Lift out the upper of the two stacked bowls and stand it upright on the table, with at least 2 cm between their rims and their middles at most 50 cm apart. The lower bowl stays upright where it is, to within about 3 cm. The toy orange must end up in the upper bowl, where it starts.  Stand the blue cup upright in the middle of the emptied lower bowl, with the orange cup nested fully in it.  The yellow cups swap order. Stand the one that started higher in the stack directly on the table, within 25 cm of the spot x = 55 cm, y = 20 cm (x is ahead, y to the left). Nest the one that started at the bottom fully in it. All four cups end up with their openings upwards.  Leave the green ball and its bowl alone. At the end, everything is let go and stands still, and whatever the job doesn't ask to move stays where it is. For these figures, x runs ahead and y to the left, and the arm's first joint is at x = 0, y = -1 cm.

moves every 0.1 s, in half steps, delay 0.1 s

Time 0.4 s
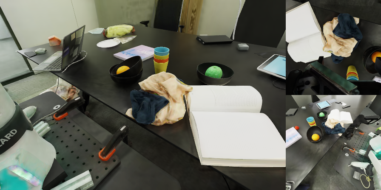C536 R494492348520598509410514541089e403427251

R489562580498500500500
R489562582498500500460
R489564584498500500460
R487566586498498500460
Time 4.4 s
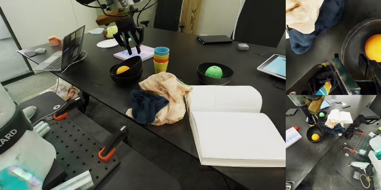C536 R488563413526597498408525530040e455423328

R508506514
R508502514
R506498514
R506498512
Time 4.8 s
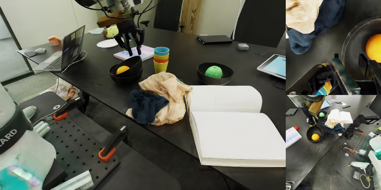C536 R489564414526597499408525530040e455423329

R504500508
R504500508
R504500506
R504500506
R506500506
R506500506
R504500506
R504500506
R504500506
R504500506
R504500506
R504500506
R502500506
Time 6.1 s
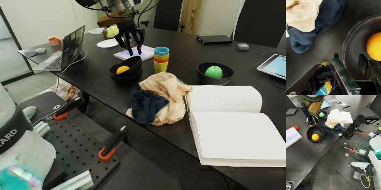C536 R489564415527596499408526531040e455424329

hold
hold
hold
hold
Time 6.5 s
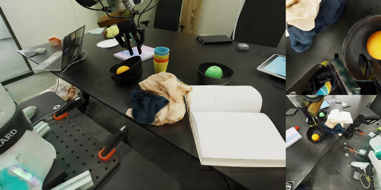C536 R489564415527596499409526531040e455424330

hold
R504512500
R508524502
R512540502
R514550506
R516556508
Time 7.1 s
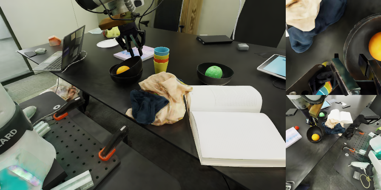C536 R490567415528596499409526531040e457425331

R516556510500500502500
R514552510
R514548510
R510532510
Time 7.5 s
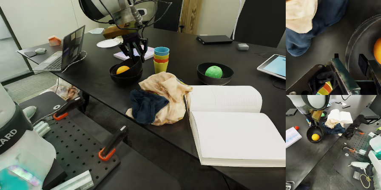C536 R493575415527596499408526531040e460429336

R504516508
R502504506
R500498506
R500496504500500502460
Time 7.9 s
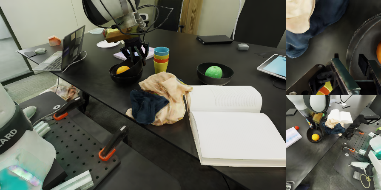C536 R494578416527596499408526531040e461432338

R500496502500500502460
R500498500500500502463
R498498498500500502473
R498498498500500502482
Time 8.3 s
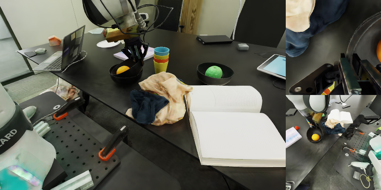C536 R494578417527596499408526531009e461432338

R498498498500500502491
R498498498500500502493
R498498498500500502493
R498498498500500502493
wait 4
R496486492500500504494
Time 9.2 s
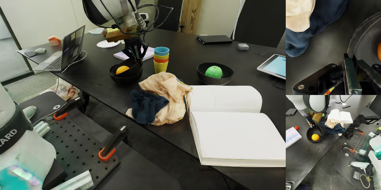C536 R494578417527596499408526531006e461432338

R492474486500500506494
R492462486500498514494
R492450484502498520494
R494438484504498528494
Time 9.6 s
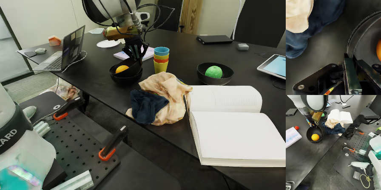C536 R493576417520598500407519532006e463431335

R498430484505496532494
R488432492505496534494
R476438500503496534494
R450460519498496524494
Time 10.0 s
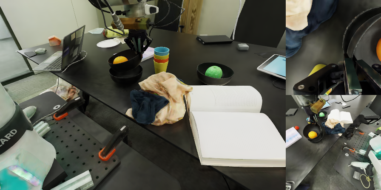C536 R493569418505600505406503534006e466428330

R433480537496494516494
R421494551496494512494
R417504561496496510494
R419512567494498510494
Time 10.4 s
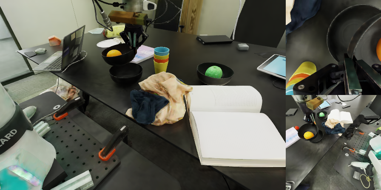C536 R483566424495600507405493531006e466428330

R423516569494502510494
R425516571494502510494
R425516573494504510494
R427516571494504510494
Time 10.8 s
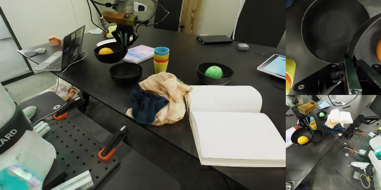C536 R474568432491599507405490529006e466432335

R425516573494504510494
R425518573494504510494
R425518571494504510494
R431536567494504508494
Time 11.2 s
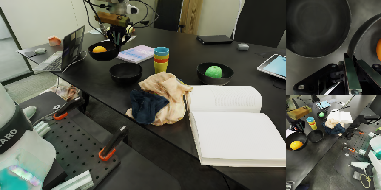C536 R462570443486599508406485529006e465438342

R439548559494504508494
R449554549494504506494
R471542534494504504494
R486542524494504500494
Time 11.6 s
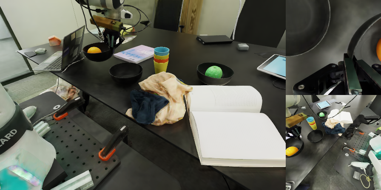C536 R453576449482598508406481529006e465444348

R496540518494504498494
R500538514494504496494
R498536512496504496494
R498530512496502496494
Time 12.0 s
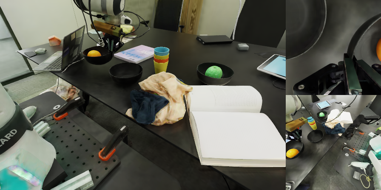C536 R452582451481598506407480530006e466449351

R498526512498502496494
R500524512498502494494
R502522512500502494494
R504524512500502494494
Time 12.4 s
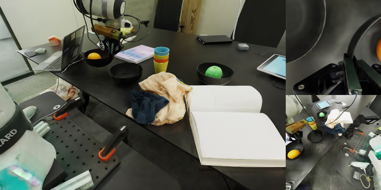C536 R451585451480598506407479530006e466451353

R504522512500502494494
R504516510498502494494
R504510510498502494494
R504506510500502494494
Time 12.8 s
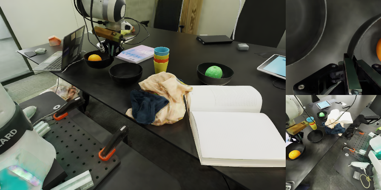C536 R451587451480598506407479531006e466453354

R504504510500500492494
R502504510500500492494
R502504508498500492494
R504504508498500494494
R504504508498502494494
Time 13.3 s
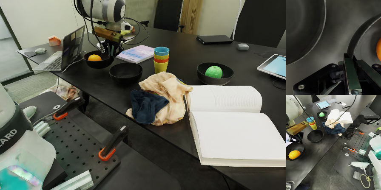C536 R451588452480598506407479531006e466453354

R506504506498502494494
R504504506498502494494
R504504506498502494494
R504504506498502494494
R504504506498502494494
R504504506498502494494
R502504506498500494494
R500502504
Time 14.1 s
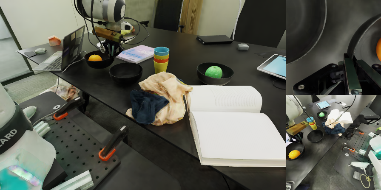C536 R452588452482598506407481531006e465453354

hold
hold
R504500498
R504500496
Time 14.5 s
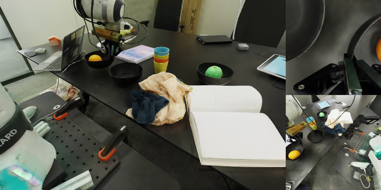C536 R451588453482598506407481531006e465453355

R502500496
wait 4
R500506496
R500512498500500500494
R500514498
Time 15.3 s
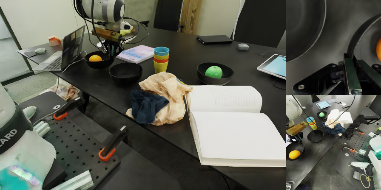C536 R452588453483598506407482531006e465454355

R502518500
R502518502504500500494
R500514506
R500514508
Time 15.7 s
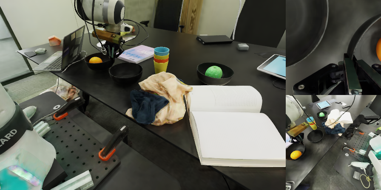C536 R452591451483598505407482531006e465455355

R500514510506500500494
R500516510506502500494
R500518510506502500494
R500520510506502500494
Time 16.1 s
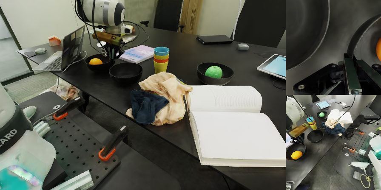C536 R452592451483598505407482531006e465456356

R498522510
R498526510
R498530508
R498528506
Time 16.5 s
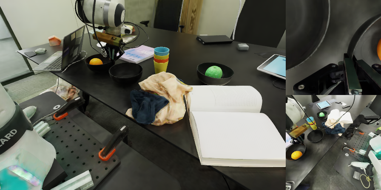C536 R452593452483598505407482531006e465456356

R498526506
R500500500500500500494
hold
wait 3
R500502498500500500529
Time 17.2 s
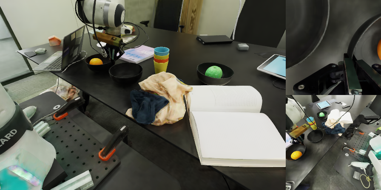C536 R452593452483598506407482531006e465456356

R500502498500500500529
R500502498500500500528
R500500498500500500519
R500500498500500500510
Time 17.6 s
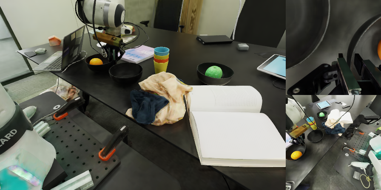C536 R452593452483598506407482531029e465456356

hold
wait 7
R502486498
R504470498
R508442496
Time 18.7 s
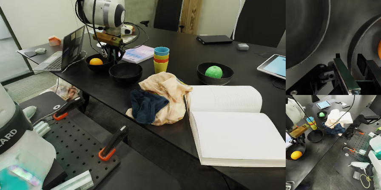C536 R452593452483598506407482531035e465456356

R514418492
R522390486
R528372478
R540368469
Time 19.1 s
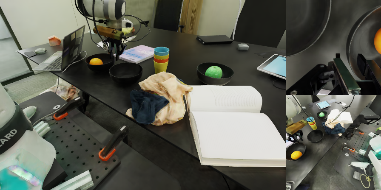C536 R455584454485599507407483532035e464451354

R551370461498496504500
R573386457496500502500
R589398455496504498500
R591426457494506496540
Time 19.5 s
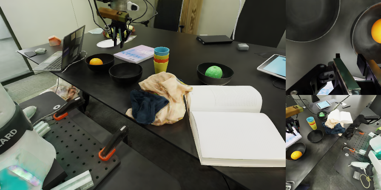C536 R465566453486599506408485535035e465442346

R589448459494506496540
R585464463494504496540
R560478473496502498540
R564484477496502498533
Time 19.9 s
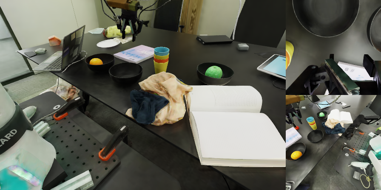C536 R481558448491599505409490541064e466437341

R572488481496502498525
R586488479496502498516
R572490483498500498508
R574492483496500498500
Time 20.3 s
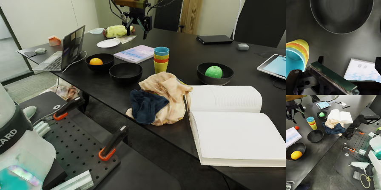C536 R492556445494600504411493545089e467437340

R578494485496502498500
R588496485496502496500
R572498489
R578506489496500496500
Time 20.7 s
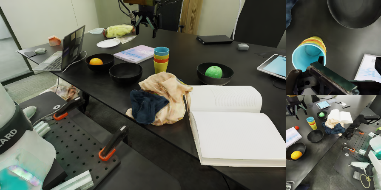C536 R503554443496600503413495549089e469438340

R580510489496502496500
R584514491494502496500
R566514493
R554526497
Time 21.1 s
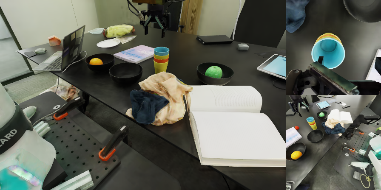C536 R513554441499600501415499553089e471439340

R542534499496496498500
R536540497
R532540497
R528534500
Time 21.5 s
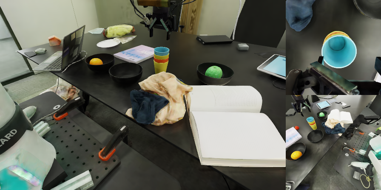C536 R517558440500600500416500554089e473442341

R522530504
R518528506
R516528506
R516530506
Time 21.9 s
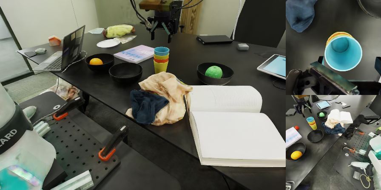C536 R518561440500600499416500554089e474444342

R516530506502494500500
R516526508502494500500
R514520510504494498500
R514514510504494498500
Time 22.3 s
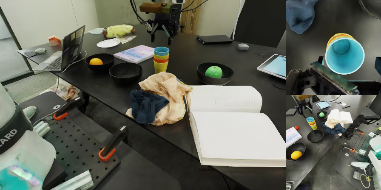C536 R519563439499600498416500554089e474445343

R514512510504494498500
R514512508504494498500
R512512508504494498500
R512512508504494498500
R512512508504494498500
R512512508504494498500
R512512508502494498500
R510512504502494500500
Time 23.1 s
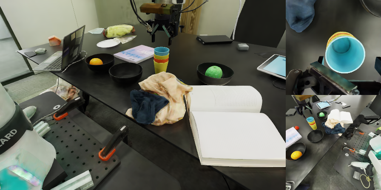C536 R519564440500600499416500554089e474445343

R508508504
R508504504
R508502504
R506502504
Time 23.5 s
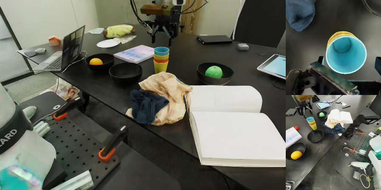C536 R520565440500600499415501553089e475446343

R506502504
R504504502
R504504502
R502502502
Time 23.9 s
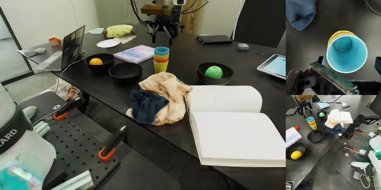C536 R520565440500600499415500552089e475446343

R502502502
R502502504
R502502502
R502502502
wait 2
R502514502
R502528502
R500540502
R500548502
R500550500
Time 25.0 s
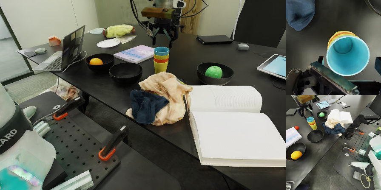C536 R520569440499600500414500552089e476448344

R502548500
R502532502
R502516502
R502504504
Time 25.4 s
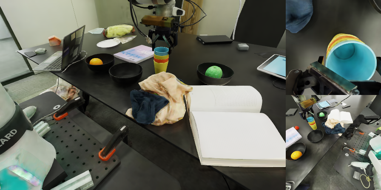C536 R520575440499600500414499552089e477451345

R502496504
R502496502500500498460
R502498502500500498460
R500498500500500498460
